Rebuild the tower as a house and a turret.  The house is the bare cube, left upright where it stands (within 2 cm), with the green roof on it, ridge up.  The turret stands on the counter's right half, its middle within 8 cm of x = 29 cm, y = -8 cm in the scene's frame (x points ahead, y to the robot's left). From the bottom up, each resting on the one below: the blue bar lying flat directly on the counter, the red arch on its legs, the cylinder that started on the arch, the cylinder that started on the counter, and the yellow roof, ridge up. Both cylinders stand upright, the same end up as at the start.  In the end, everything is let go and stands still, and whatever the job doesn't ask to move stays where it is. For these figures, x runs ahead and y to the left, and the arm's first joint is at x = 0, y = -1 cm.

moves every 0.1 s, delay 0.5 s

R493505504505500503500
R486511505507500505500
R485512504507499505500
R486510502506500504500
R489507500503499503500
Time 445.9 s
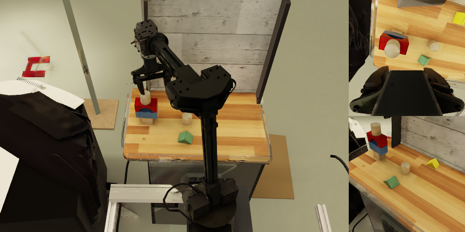C553 R491662395507598482402503482056

R490507498501499502500
R491507499502499501500
R491508499
R491509499502499500500
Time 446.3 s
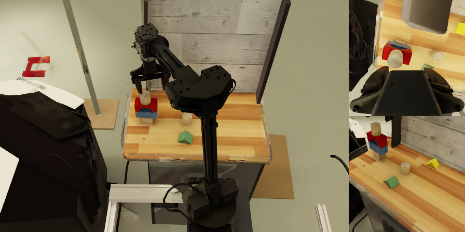C553 R489665398501600491401500483056

R491509500
R492508499502499500500
R493505499
R495505497
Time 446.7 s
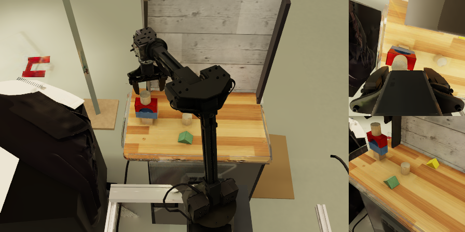C553 R487667399499600495401498483056

R496504497
R496504497
R496503497
R498503498
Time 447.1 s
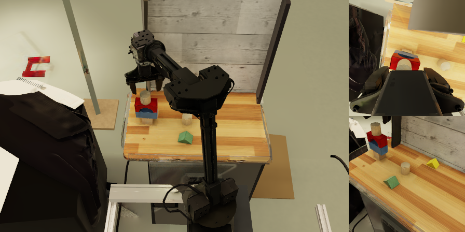C553 R485668400497600500401497483056

R499502499
hold
hold
hold
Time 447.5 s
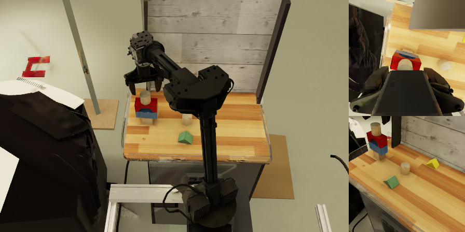C553 R484668400497600500401497483056

hold
R499507500
R499517500
R500519499
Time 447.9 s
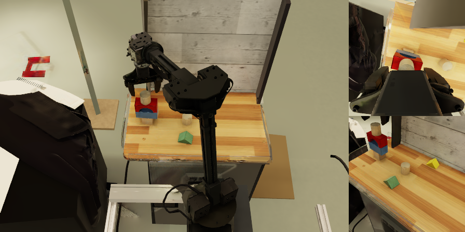C553 R484669399498600499402498483056

R500517498
R501509500500500500460
R500504499500500500460
R500501500500500500460
R500501500500500500473
R500493500500500500473
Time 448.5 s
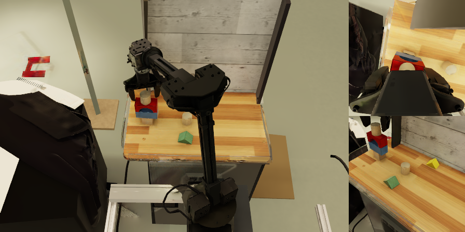C553 R483674399498600500402498483056

R499485500501500500473
R505479501501501501490
R512477503500502501490
R510482503
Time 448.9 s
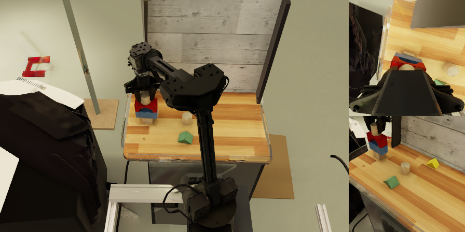C553 R483676399498600500402498482028

R505488502
R504493501
R503494501
R503494501
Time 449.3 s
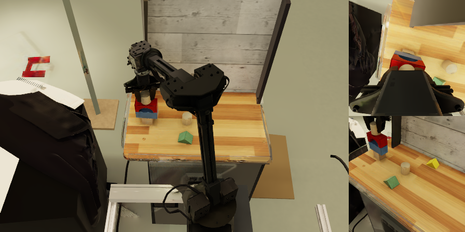C553 R484674399499600498402499483028

R503494501
R502495501
R502497501
hold
hold
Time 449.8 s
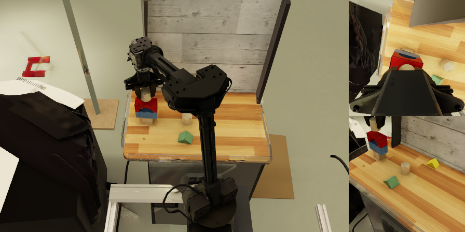C553 R484671399499600499402499482028

hold
hold
R499500491501495500490
R498500482501491500490
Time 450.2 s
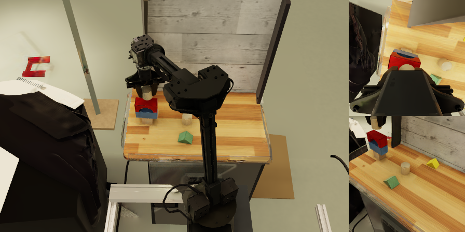C553 R485670399499600499402498483028

R501508473501489500490
R504516470501487501490
R504517472500488500490
R503521477501488500490
R502528478501486501490
R502524481500490500490
R500524486499491500490
